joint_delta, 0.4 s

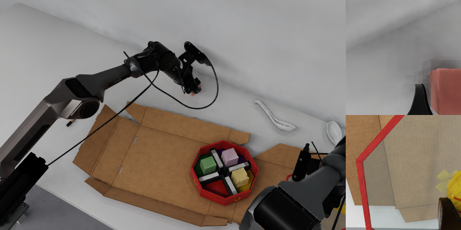R joints -21 101 -76 0 67 -113, 326 -417 118, 4 -1 -100, 100 5 4, 24. L joints -22 152 -140 -3 50 6, 580 41 35, 47 -25 -85, -47 -88 0, 54. Camera -201 -297 984, 54 28 -79, 46 -89 0

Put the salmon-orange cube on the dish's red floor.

R500500500500500500486 L500501501500491500501
